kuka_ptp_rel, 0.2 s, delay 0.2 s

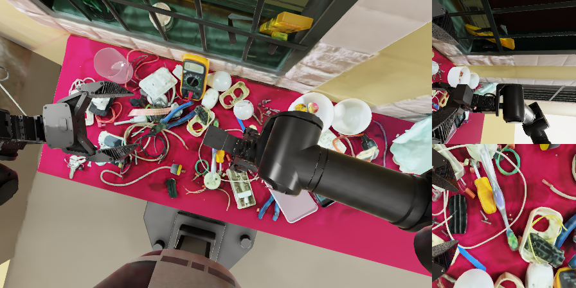R joints -72 -31 101 -111 -69 68 -6, 306 -59 25, 2 14 -99, 99 -13 0, 75. L joints 39 41 23 -130 39 5 -57, 314 161 301, 37 -92 -10, -93 -37 1, 92. Camera 307 1 760, -1 2 -100, 25 -97 -2

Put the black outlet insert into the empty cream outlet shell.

R: PTP_REL {A1 0.23, A2 0.16, A3 0.42, A4 0.54, A5 0.69, A6 -0.55, A7 0.38}
R: GRIP(76.3)
